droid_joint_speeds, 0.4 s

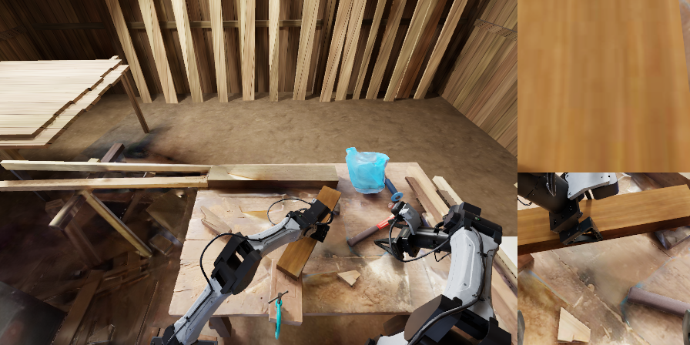R joints -34 88 88 -82 -49 -80, 303 -335 270, 50 57 -66, 75 -66 0, 95. L joints -47 140 120 -34 -10 -15, 434 -154 78, 52 -31 -80, -50 -87 1, 85. Camera -81 28 899, 70 5 -71, 6 -100 -1

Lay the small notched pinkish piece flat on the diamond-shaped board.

[0.00, 0.00, 0.00, 0.00, 0.00, 0.00, 0.03, 0.00, 0.03, -0.04, 0.08, -0.01, 0.00, 0.56]
